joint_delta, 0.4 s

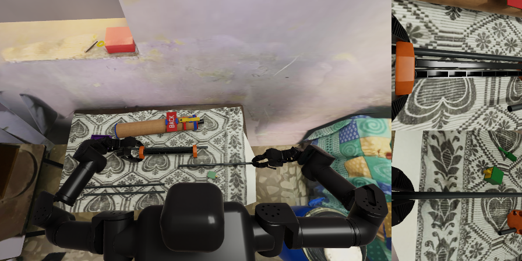R joints -43 -94 77 -107 -29 -12 51, 289 -329 55, 1 62 -79, 100 -1 0, 12. L joints -15 69 -31 -104 12 13 -66, 376 278 31, 0 -54 -84, -100 1 0, 68. Camera 72 -13 1153, 35 -1 -94, -4 -100 -1

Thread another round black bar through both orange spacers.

R503531508735472321598488 L500500500500500500500483
